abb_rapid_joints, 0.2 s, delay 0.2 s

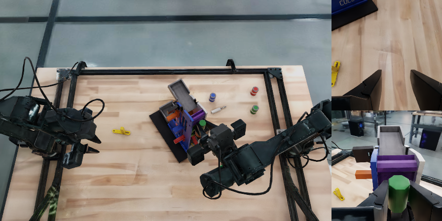R joints 27 97 80 -62 74 77, 1 -93 281, 84 48 -26, 50 -87 1, 20. L joints -11 49 53 -58 2 -12, -46 238 223, -13 -57 -81, -99 3 14, 30. Camera -310 11 1041, 43 1 -90, 0 -100 -1
T_ROB_R: MoveAbsJ [27.1,97.5,80.5,-61.6,74.0,77.0], vmax, fine, tool0;
T_ROB_R: g_MoveTo 19.9;
T_ROB_L: MoveAbsJ [-10.5,49.1,52.6,-58.2,1.6,-11.5], vmax, fine, tool0;
T_ROB_L: g_MoveTo 29.9;

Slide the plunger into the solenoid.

T_ROB_R: MoveAbsJ [27.0,97.7,79.1,-60.3,73.8,77.5], vmax, fine, tool0;
T_ROB_R: g_MoveTo 0.0;
T_ROB_L: g_MoveTo 30.3;
